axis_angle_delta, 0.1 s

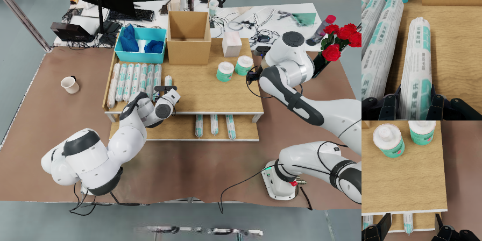R 354 -333 411, 23 -1 -97, -4 -100 0, 69. L 409 130 179, 69 2 -73, 2 -100 0, 41. Camera -279 26 1223, 45 2 -89, 2 -100 -1

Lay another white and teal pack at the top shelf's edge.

right position: -2.6 2.4 -0.9; rotation: 0.03 -0.94 0.35 1.6; gripper: 7.0
left position: 3.2 0.2 0.2; rotation: -0.05 1.00 0.00 8.8; gripper: 0.0
